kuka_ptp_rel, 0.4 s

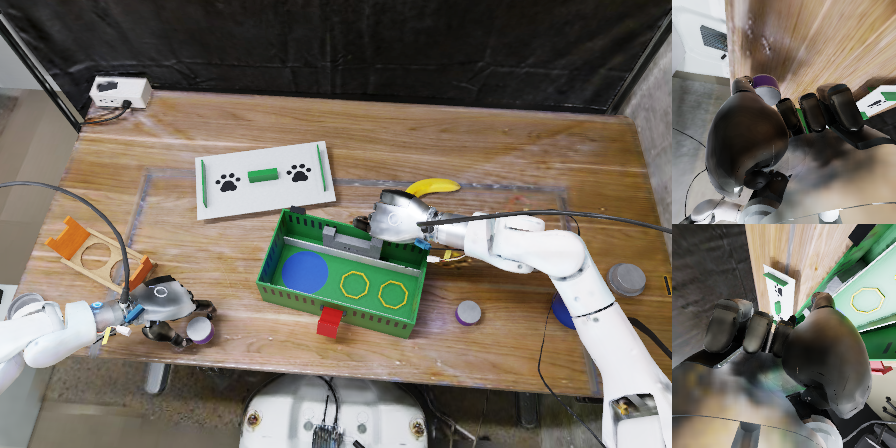R joints -28 -49 -25 -103 -73 53 -2, 553 -69 187, 51 16 -85, -27 -90 -33, 40, tips -30 -136 240, -28 -186 241, -7 -144 142, 13 -146 137, 32 -150 128. L joints 83 68 -9 -98 32 -47 -15, 361 288 61, -13 -20 -97, 87 -50 -1, 46, tips -37 141 234, -38 201 235, -12 153 144, 5 159 133, 24 162 123. Camera 111 -8 1038, 46 2 -89, 5 -100 0

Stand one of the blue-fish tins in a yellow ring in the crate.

R: PTP_REL {A1 -14.50, A2 -0.60, A3 9.44, A4 -9.63, A5 8.28, A6 -11.77, A7 0.66}
R: GRIP(53.0)
R: SET_thumb({thumb_x -1.6, thumb_y 3.9, thumb_z 0.7})
R: SET_index({index_x -1.4, index_y -5.1, index_z 0.8})
L: PTP_REL {A1 -14.66, A2 2.01, A3 12.41, A4 8.40, A5 -25.98, A6 -3.57, A7 -16.81}
L: GRIP(0.0)
